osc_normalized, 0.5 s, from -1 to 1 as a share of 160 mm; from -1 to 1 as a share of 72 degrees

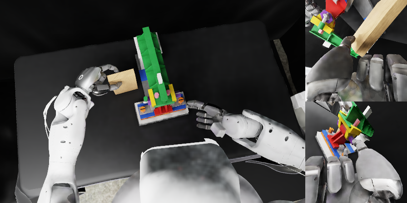R 376 -112 168, 43 90 -2, 5 0 100, 32, tips -45 -75 196, -41 -116 196, -23 -78 94, -2 -80 88, 17 -86 79. L 520 144 164, 8 -76 -65, 99 11 0, 35, tips -55 73 191, -52 119 192, -27 82 91, -7 83 86, 12 89 76. Camera 188 52 1101, 23 -3 -97, -13 -99 0

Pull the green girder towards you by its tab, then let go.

[0.000, 0.000, 0.000, 0.000, 0.000, 0.000, 0.29, 0.000, 0.000, 0.000, 0.000, 0.000, 0.000, 0.000, 0.000, 0.000, 0.000, 0.000, 0.000, 0.000, 0.000, 0.000, -0.001, -0.005, 0.165, 0.000, 0.000, 0.000, 0.21, 0.000, 0.000, 0.000, 0.000, 0.000, 0.000, 0.000, 0.000, 0.000, 0.000, 0.000, 0.000, 0.000, 0.000, 0.000]
